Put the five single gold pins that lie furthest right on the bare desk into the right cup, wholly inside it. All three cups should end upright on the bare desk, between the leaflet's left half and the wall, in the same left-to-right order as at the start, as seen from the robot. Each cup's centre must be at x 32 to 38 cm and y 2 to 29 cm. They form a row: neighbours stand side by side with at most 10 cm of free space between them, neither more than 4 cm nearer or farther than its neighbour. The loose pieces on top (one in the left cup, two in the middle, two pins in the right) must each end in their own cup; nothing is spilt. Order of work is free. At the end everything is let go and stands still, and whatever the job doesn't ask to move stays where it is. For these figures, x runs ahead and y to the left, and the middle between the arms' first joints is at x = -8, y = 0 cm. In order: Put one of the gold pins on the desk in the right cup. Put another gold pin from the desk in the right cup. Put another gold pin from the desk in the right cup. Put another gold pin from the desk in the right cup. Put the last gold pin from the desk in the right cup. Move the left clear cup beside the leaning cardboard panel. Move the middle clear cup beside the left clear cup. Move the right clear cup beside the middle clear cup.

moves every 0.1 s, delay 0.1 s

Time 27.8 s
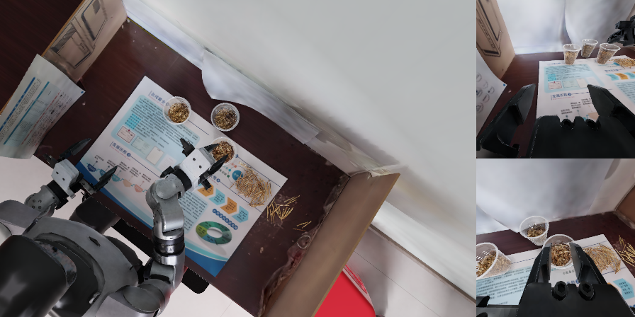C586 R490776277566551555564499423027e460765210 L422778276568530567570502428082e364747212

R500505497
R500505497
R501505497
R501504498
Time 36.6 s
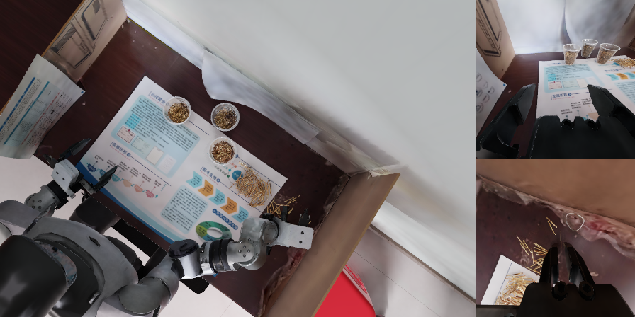C586 R528793232545589497483505402009e472760217 L422778276568530567570502428082e364747212

hold
R503506499
R506511497
R505512496
R502511497
R500507498
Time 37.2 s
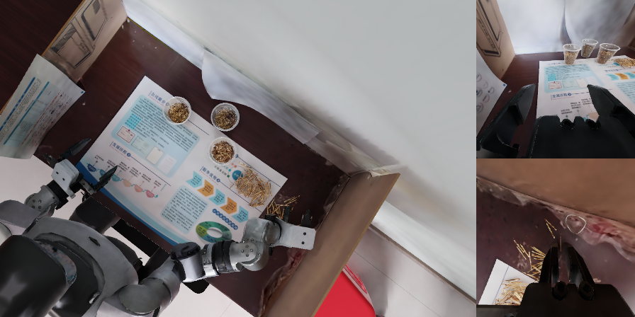C586 R530796231544590497483506402009e473760215 L422778276568530567570502428082e364747212

R501504498
R500502497499501500495
R500502497498501500495
R499502497
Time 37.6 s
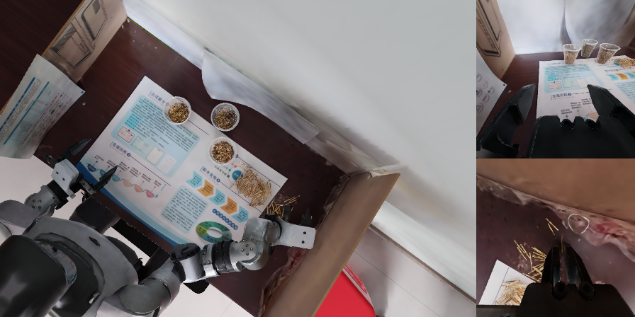C586 R530796232545589498483507402001e472760215 L422778276568530567570502428082e364747212

R499503497
R499502497
R499502498
R499498499
